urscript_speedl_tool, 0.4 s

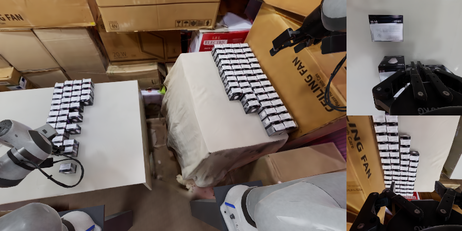R 392 382 438, -5 97 24, -98 0 -21, 88. L -514 879 206, 0 100 1, -99 0 -12, 9. Camera 914, 6 89 45, 100 -7 0

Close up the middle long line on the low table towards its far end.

speedl(in_tool([0.000, 0.000, 0.000, 0.00, 0.00, 0.00]), a=5) # right
rq_move(0) # right
speedl(in_tool([-0.038, 0.000, -0.011, 0.00, 0.00, 0.00]), a=5) # left
rq_move(225) # left
